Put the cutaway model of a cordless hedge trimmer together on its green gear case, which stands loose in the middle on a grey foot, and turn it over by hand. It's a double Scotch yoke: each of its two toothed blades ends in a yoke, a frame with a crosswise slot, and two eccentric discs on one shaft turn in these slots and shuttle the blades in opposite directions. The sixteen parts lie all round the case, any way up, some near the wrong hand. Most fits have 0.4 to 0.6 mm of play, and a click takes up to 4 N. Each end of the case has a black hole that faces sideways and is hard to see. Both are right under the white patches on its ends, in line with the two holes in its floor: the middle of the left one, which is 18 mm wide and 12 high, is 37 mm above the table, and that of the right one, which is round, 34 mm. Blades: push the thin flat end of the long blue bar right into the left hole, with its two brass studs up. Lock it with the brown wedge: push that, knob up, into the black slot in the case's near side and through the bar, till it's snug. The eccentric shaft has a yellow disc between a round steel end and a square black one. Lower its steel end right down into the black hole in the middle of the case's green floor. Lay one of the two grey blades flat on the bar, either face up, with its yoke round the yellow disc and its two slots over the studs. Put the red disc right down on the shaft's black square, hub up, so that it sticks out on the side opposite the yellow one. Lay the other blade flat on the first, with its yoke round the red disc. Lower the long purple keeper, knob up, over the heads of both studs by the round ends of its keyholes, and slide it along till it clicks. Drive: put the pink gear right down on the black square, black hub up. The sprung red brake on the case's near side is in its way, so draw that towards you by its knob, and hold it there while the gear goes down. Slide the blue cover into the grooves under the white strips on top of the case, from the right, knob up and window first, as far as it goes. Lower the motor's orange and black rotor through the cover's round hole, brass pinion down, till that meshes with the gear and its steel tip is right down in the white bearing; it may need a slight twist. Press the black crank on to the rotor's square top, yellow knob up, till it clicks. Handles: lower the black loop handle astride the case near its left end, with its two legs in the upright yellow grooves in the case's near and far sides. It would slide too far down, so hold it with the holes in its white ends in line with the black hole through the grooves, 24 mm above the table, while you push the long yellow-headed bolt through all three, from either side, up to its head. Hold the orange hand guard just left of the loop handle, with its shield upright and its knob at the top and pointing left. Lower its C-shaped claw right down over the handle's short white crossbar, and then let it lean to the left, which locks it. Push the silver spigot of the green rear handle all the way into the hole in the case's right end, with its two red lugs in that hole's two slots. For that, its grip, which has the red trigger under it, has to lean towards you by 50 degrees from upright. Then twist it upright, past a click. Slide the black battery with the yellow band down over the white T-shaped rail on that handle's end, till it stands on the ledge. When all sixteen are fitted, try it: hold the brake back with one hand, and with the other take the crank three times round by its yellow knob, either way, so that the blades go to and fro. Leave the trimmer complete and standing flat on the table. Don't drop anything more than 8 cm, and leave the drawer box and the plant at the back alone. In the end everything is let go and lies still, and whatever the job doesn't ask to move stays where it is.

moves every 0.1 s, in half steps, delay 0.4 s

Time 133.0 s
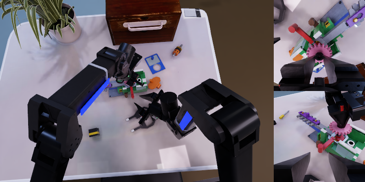C572 R497665295428551548556501583038 L488661318514597522416500554020

R490510512
R491510511
R491510511
R493508510
